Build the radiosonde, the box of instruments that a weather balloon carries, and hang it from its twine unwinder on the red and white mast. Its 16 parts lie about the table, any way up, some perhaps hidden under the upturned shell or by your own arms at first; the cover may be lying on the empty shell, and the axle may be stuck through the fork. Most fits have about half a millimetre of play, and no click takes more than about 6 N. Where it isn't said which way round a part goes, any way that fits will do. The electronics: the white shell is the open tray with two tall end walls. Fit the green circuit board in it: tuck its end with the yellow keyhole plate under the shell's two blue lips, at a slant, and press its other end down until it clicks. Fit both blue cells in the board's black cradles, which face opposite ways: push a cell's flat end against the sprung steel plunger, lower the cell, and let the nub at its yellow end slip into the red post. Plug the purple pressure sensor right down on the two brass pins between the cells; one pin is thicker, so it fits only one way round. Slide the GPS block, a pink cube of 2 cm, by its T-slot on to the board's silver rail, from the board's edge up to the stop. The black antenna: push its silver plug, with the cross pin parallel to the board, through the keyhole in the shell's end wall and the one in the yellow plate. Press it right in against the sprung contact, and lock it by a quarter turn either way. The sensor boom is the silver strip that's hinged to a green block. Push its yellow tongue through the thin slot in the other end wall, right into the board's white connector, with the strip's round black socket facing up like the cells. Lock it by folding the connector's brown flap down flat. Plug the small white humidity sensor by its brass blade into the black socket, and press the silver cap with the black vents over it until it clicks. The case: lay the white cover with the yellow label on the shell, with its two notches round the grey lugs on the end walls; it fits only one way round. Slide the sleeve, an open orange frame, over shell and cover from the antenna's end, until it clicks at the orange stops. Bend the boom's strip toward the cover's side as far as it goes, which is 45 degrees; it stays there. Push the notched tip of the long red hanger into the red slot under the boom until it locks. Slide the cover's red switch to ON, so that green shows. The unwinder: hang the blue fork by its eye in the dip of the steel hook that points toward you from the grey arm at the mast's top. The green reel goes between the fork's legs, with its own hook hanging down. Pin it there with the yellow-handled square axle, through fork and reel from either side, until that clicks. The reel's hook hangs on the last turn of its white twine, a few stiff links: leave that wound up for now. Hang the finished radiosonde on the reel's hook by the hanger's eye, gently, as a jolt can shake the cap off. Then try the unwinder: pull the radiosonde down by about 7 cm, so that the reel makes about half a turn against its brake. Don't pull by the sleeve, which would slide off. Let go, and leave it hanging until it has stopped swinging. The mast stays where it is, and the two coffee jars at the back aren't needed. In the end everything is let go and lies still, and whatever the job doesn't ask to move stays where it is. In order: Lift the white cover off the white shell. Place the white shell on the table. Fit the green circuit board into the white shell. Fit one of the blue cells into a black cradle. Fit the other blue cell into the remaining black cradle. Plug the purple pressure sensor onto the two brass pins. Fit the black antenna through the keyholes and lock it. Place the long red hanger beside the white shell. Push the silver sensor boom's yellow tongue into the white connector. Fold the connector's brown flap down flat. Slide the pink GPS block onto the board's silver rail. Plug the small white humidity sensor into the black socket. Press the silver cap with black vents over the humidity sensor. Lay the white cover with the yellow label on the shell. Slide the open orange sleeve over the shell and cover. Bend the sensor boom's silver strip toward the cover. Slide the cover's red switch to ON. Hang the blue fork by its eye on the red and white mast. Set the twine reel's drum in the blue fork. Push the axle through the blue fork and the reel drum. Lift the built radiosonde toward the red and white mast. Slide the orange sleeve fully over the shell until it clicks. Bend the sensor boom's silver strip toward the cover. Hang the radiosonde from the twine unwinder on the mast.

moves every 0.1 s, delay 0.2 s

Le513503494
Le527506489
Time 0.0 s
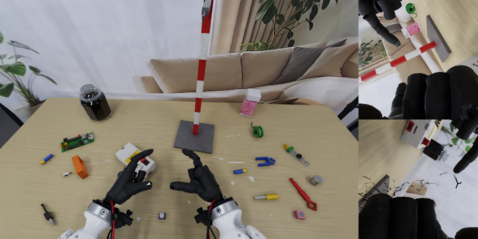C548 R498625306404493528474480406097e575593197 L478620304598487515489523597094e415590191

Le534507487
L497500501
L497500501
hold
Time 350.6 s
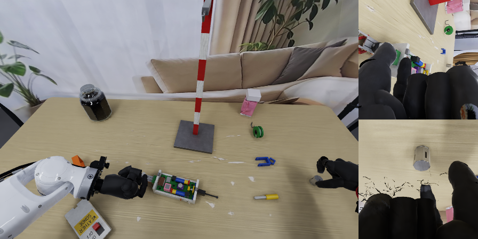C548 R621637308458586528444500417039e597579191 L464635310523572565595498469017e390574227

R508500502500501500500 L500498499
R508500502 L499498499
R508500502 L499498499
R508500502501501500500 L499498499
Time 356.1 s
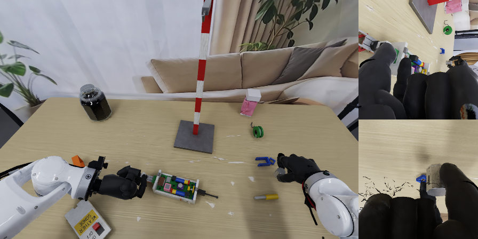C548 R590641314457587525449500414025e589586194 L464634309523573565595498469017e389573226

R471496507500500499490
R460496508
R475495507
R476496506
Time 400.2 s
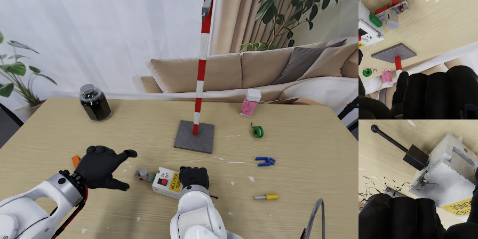C548 R509643303476596510469502405070e568596214 L456615306544589511516481597070e418590187

R501504497
R500502499499499500490
R499501500
hold
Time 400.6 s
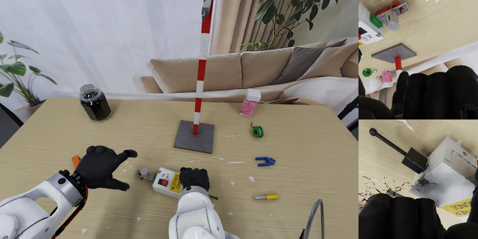C548 R509644302476597509467501406070e568596213 L456615306544589511516481597070e418590187

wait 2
R500502500
R500505500
R500505500
R500500500
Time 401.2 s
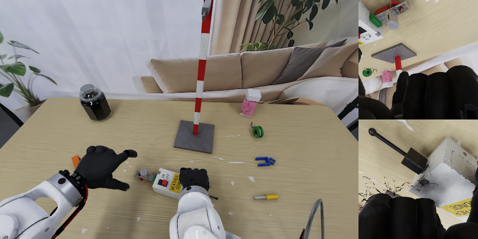C548 R509644302476597509468501405070e568596213 L456615306544589511516481597070e418590187

R500500500500500500490
hold
hold
hold
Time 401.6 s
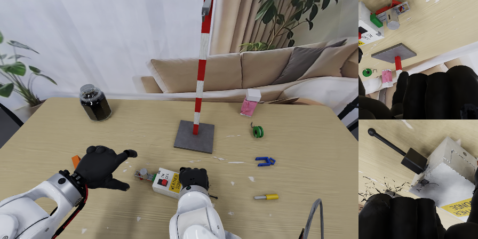C548 R509644303475597509468501405070e568596214 L456615306544589511516481597070e417590187

hold
Le486495501
Le472489503
Le466486505
L501502498e466484507
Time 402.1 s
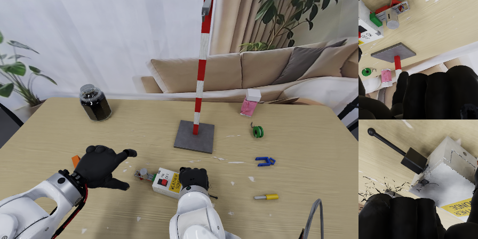C548 R509644303475596510468501405070e568596213 L456614307545589511515480597070e415589187

L500502499e463481509
L500502499e460478512
Le460476514
L498502499e461474516
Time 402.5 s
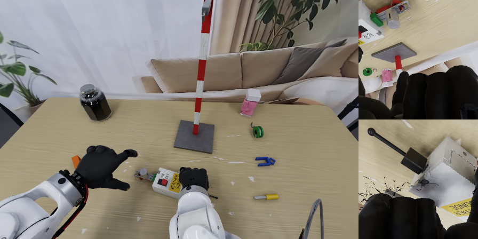C548 R509644303475596510468501405070e568596213 L457614306545589511516480597070e404584190

L498502499e462472519
L498502499e463470521
L497502499e465469523
L497502499e467467524
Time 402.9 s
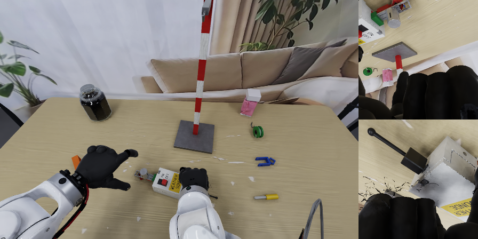C548 R509644303475596510468501405070e568596213 L457614306545589511516480597070e393577195

L496502499e470466526
L496502499e472465527
L495502500e475465528
L494502500e477464529
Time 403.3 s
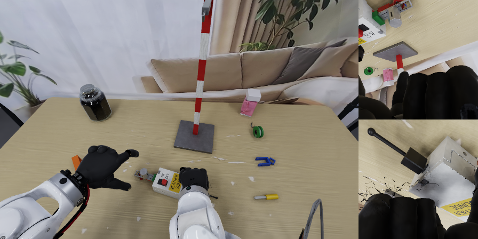C548 R509644303475596510468501405070e568596213 L458614306545588511516480597070e383568202

L493503500e480463530
L492503500
L490503500
L491503500
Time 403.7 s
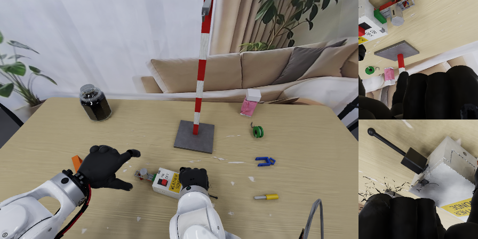C548 R509644303475596510468501405070e568596213 L459614306546588510517480596070e377559210

L494502500
L496501500
L497501500
hold
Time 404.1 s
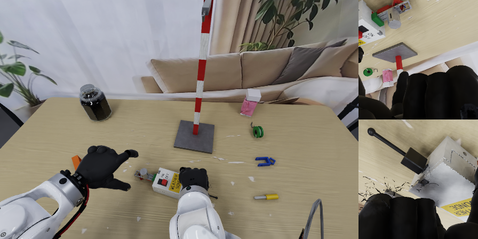C548 R509644303475596510468501405070e568596213 L457614306545589511516480597070e376556212

hold
hold
hold
R500500500500500500514 L486504503499495501524
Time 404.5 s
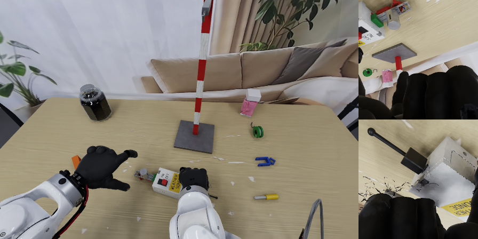C548 R509644303475596510468501405070e568596213 L457615306544589511516481597070e375555213

R500501499500500500508 L472508505497490501524
R501501499500500500508 L465511506496488502512
L477507504498493502500
R501499500500500500517 L477507504498493502500
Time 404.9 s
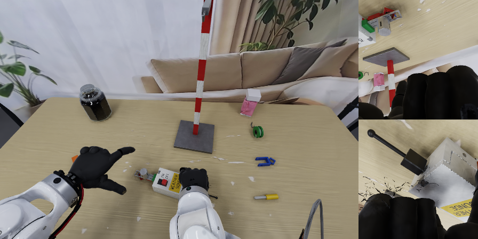C548 R509645302475596510468501405072e568596213 L450617308543590512507483598091e374553212

R502500500500500500517 L471509505497490501500
R503500500500500500509 L465511506497488502500
R503499500 L478507503498493502500
R502498501 L477507504498493502500
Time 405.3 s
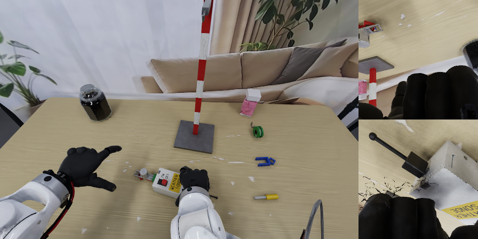C548 R510645302476597509468501405087e568596213 L438620310539591514494487599091e374551212

R502499500 L470509505497490501500
R503499500 L464511506496488502500
R503499500 L478507504497493502500
R502491501 L478506505498492501500
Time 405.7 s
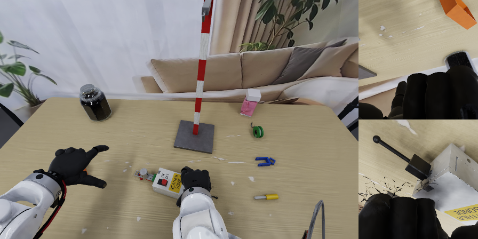C548 R511645302476597509468501405088e569596213 L429623312536592516484490598091e373550211

R502484500 L471508506497490501500
R503480500 L465510507497488502500
R502486501 L478506505498492502500
R501484502 L478506505498492501500
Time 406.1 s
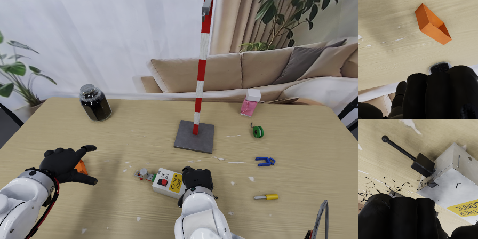C548 R512642301476597509468501405088e571596212 L416627314531594516469494595091e373550211

R502479501 L472508507497490501500
R502475503 L467509507497489502500
R501482503 L478505506499493501500
R500494503 L482504505499494501500
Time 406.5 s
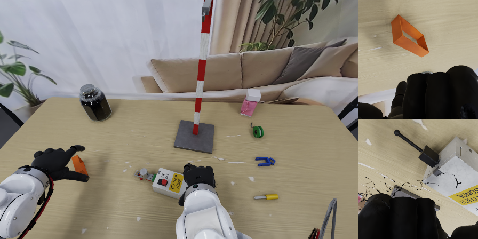C548 R513636300476597508468500405088e572595213 L405630316526595516457497590091e374552212

R500502502 L483505504498494500500
R500504501 L484504504498494500500
R500504501 L487503504499495501500
R500504500 L490502503499496501500
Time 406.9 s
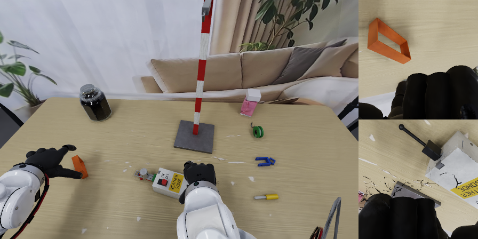C548 R513634301476597509468501405088e572595213 L397632317524596516449499586091e374553212

R500503500 L492503502
R499503500 L493503502500498500500
R499502501 L494503502500497500500
R499502500 L494502502499497500500
